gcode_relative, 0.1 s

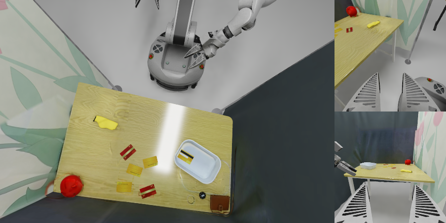R 168 -198 215, 97 12 -21, 12 -99 0, 119. L 421 99 147, 35 -60 -72, -87 -50 0, 62. Base. Camera 897 76 993, -19 -4 -98, -21 98 0

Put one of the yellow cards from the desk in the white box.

T1 G91 G1 X0.0 Y0.0 Z0.0 A0.0 B0.0 C0.0 S118.7
T2 G91 G1 X0.0 Y0.0 Z0.0 A0.0 B0.0 C0.0 S62.9
M100 (base) 4.9 0.0 0.0
